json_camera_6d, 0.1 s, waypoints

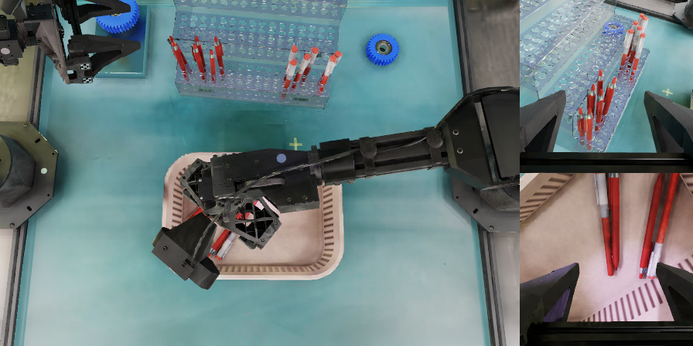R -45 65 672, -4 29 96, -79 -60 14, 63. L -192 -213 610, 91 -19 36, 31 90 -31, 62. Camera 793, 2 -21 -98
{"right": {"position": [-0.045, 0.065, 0.672], "rotation": [-0.617, 0.745, -0.253, -0.785, -0.602, 0.144], "gripper": 0.063}, "left": {"position": [-0.192, -0.213, 0.610], "rotation": [0.263, -0.393, -0.881, 0.310, 0.899, -0.308], "gripper": 0.062}}

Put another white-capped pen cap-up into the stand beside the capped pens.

{"right": {"position": [-0.051, 0.094, 0.700], "rotation": [-0.561, 0.778, -0.283, -0.828, -0.530, 0.184], "gripper": 0.064}, "left": {"position": [-0.197, -0.223, 0.580], "rotation": [0.147, -0.235, -0.961, 0.091, 0.970, -0.223], "gripper": 0.063}}
